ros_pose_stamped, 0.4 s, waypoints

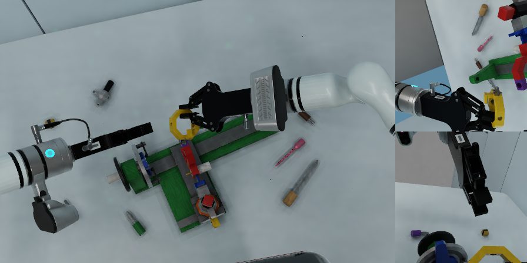R 389 -4 203, 24 86 -46, 97 -18 17, 9. L 365 83 237, 20 -87 -45, 25 49 -83, 25. Camera 112 49 1063, 26 -7 -96, -26 -97 0
right_pose: {position: {x: 0.3892, y: -0.0042, z: 0.2031}, orientation: {x: -0.627, y: -0.580, z: -0.442, w: 0.273}}
right_gripper: {position: 0.0090}
left_pose: {position: {x: 0.3653, y: 0.0832, z: 0.2365}, orientation: {x: 0.056, y: 0.851, z: -0.500, w: 0.151}}
left_gripper: {position: 0.0247}

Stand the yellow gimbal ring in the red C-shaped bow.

right_pose: {position: {x: 0.3887, y: -0.0044, z: 0.2027}, orientation: {x: -0.627, y: -0.580, z: -0.442, w: 0.273}}
right_gripper: {position: 0.0000}
left_pose: {position: {x: 0.3543, y: 0.0325, z: 0.2054}, orientation: {x: 0.067, y: 0.853, z: -0.496, w: 0.147}}
left_gripper: {position: 0.0253}
